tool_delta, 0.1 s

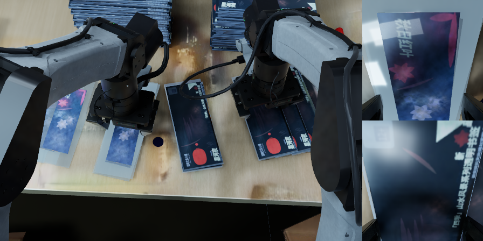R 197 692 389, 14 99 2, 96 -14 24, 75. L -72 696 345, 0 100 -2, 98 0 -18, 71. Camera 714, 4 89 46, 100 -5 0

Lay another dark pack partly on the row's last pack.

R500500500500500500496 L500500500500500500497
